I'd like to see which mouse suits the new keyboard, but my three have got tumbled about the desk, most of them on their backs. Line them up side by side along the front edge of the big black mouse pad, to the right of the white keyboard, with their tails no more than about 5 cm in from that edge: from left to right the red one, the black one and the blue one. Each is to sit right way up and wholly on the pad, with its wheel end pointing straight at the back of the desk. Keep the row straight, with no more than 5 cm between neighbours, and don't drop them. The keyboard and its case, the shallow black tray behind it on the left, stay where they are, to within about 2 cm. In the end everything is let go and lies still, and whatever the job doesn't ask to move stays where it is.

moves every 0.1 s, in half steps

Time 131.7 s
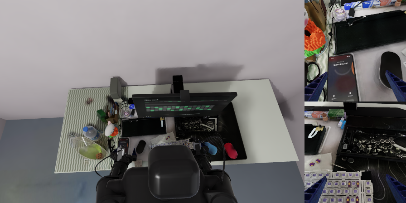C566 R558792302486558580599500517104e578730184 L450796295511560579599501486103e438729178

R528508496490498498482 L529498502501512494462
R555514490479496495482 L557496506500522488462
R572510495476496491490 L570494508500528486476
R570508496476496491500 L572494507502528486494
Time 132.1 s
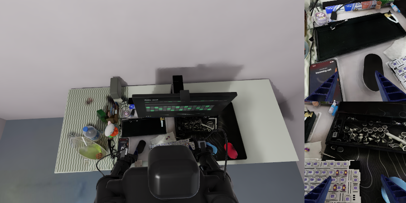C566 R568796299486571570598500519087e591728190 L461795296528558576595492471066e426730183

R570502496476496491500 L570494506502528488500
R572496493474496492500 L572496505502528488500
R571488487474496490500 L572494505502528486500
R570484483472496490500 L570494506500528486500
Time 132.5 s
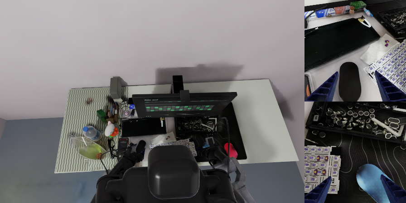C566 R582796296489584553598499522087e607722199 L476794297548554569587483453066e414732193

R568488484473496492500 L570494506500528488500
R573496489474496490500 L570494508502528488500
R575502489472496490500 L570496506502528486500
R575502489473496492500 L568496506502528488500
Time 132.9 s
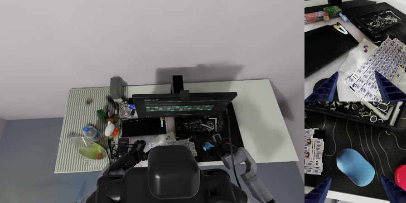C566 R596795292492594534597499525087e619714210 L490792298566547558573475437066e405736209

R577500490474496492500 L570496506502528488500
R575502489474496492500 L570494506502528486500
R575502489472496490500 L568496506500526488500
R575502487472498490500 L568498506500526488500
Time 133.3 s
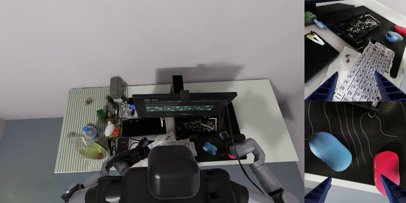C566 R611796289497599515596499529087e625707221 L505791299581539544557468424066e400737229

R543502491485498494500 L541498502501516492500
R537504492485498496500 L531502503499514496500
R541504488481498497500 L542498500497514492500
R547500493483500494500 L541496506499514492500
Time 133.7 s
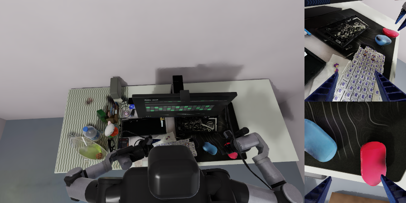C566 R620796287500600503595499530087e627705228 L513790299587535535547464419066e399735246

R525502494490500498500 L522502501497508496500
R519502495492498499500 L516502502498506498500
R519502493492498499500 L522500499495506495500
R523500494491500497500 L521498503497506494500e512478565
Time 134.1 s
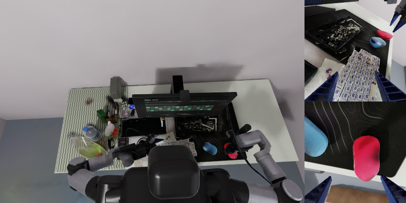C566 R624796286501600497595500531087e628704232 L518790300590532530542460418066e401732258

R518502495491500497500 L514502502498506498500
R514502498494498499500 L512502500498504498500
R512500496496498499500 L512500500498504498500
R512500496496500499500 L512500500498504498500
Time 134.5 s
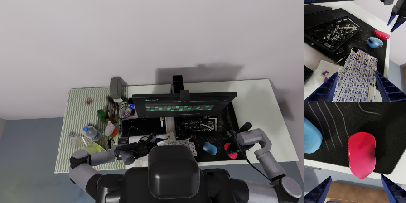C566 R627796286503600493595500532087e628704234 L520790300591532527539458418066e403729265

R512500496496500499500 L512498502
R512500496496500499500 L510500500498502498500
R508500497 L508500501e509494519
hold
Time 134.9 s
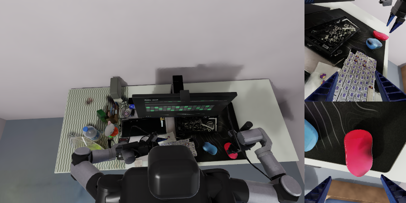C566 R629796285503600491595500531087e628704235 L522790300591531526538457418066e404728269

hold
hold
hold
R507526505498496500500 Le504492512
R514554512498492500500 Le502492512
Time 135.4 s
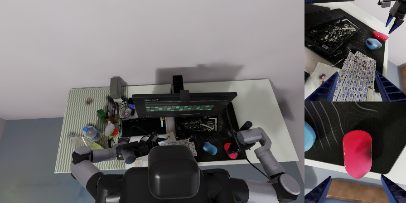C566 R630800286504599490594500534087e628706236 L522790300592531526538457418066e404728270

R509562509
R502556502
R498544500
R498536500
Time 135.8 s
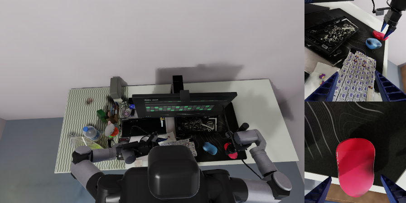C566 R631810286504599490594500535087e626713238 L522790300592531526538457418066e405728270

R500530502
R500530500
R500518500500500500460
R500508500500500500460
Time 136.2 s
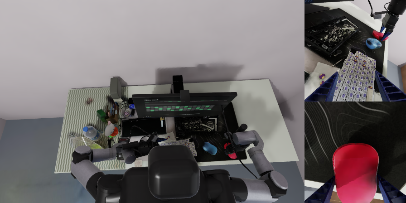C566 R631814286504599490594500535068e625716239 L522790300592531526538457418066e405728270

R500502502502500500460
R500502502502500500460
R500502502500500500460
R500502502500500500460
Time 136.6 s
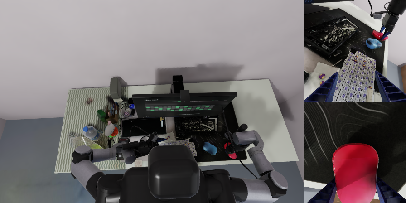C566 R631814286504599490594500535062e625715239 L522790300592531526538457418066e405728270

R498482500
R498462500
R501428506
R501408506
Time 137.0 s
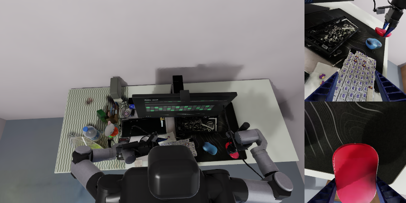C566 R630805286503599489594501534062e627711238 L522790300592531526538457418066e405728270

R501440506
R500482502
hold
hold
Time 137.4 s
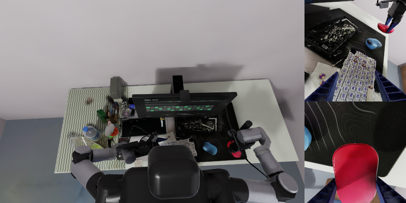C566 R631800287504599490594500535062e628706237 L522790300592531526538457418066e405728270

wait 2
R475496508498516500490 L527498502505512493500e532484550
R452494515498534502490 L553496504508522489500e563480582
R441494523499536504490 L558498508493514491500
R442494521496536503490 L548502507473502492500
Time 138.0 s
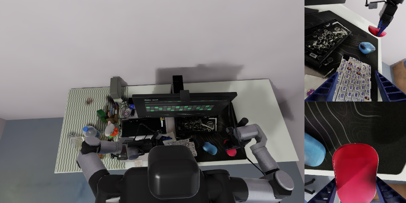C566 R622799289500599488599501512062e627710241 L532789301595525517528450418066e415725282

R442494521498536502490 L541500504467496493500
R442494521498536502490 L535500505467494495500
R442494519496536503490 L533500503465492493500
R442494521496536503490e496504527 L531500503465492493500
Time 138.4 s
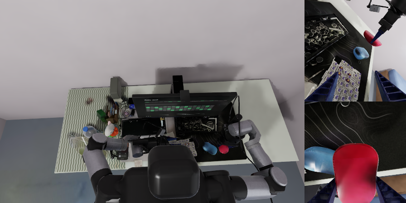C566 R610798293495599486599503483062e624715245 L539789302596524516528429435066e422726287

R442496521498536502490e498498525 L529500502465492495500e521512503
R446494520498536502490 L529498504465492495500e518514499
R442494519499536504490 L531496503465492493500
R442494519496536503490 L531498503465492493500
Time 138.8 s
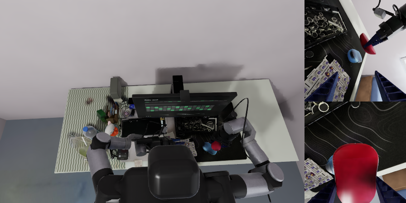C566 R600797297490599487591504459062e623716249 L544788302596524515528415455066e426727288

R442494521496536503490e495502521 L529498504465492495500
R442494521498536502490e497496521 L529500504465490495500e520512501
R448494520498536502490 L529498504465490495500e520514497
R442494519498536502490 L529498502465490493500
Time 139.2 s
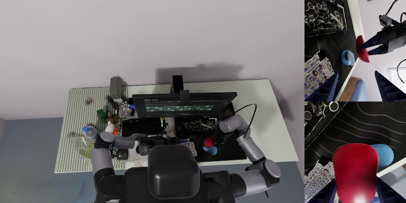C566 R587795301484598488573503432062e622718253 L551788303596524515527405485066e431729289

R442494519498536502490 L529498504465492493500
R444494520498536502490 L529498504465492493500
R444492518496536503490e494504515 L517500504481496497500e512508496
R442492517498536502490e496502513 L506502499e499512492
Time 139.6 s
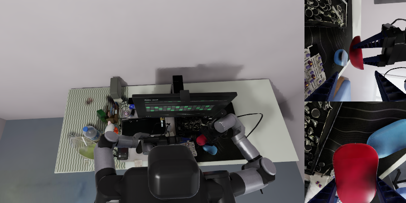C566 R575794305480597491551502414062e620721255 L555788303596524515524403503066e436729290

R445490510498536502490
R444490504498536502490
R441488499498536502490
R443486496498532502490
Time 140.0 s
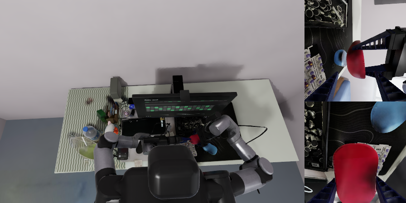C566 R565792305477597494528501404062e618724255 L555788304596524515523403504066e435730289

R461490498500518502490
R469492497500510502490
R471492496500508500490
R471492496500506500490
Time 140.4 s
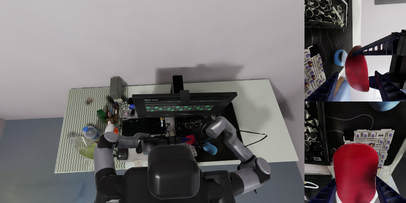C566 R557790304475597496516501401062e617726256 L555788304596524515523403504066e435730289

R482496499
R486496498e503492508 Le493506493
R486496498e503490510 Le493508493
R486496498
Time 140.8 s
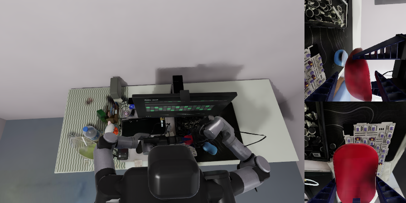C566 R554789304475597497515500401062e616725257 L555788304596524515523403504066e435731288

R488498498
R490496500
R490496500
R490498500
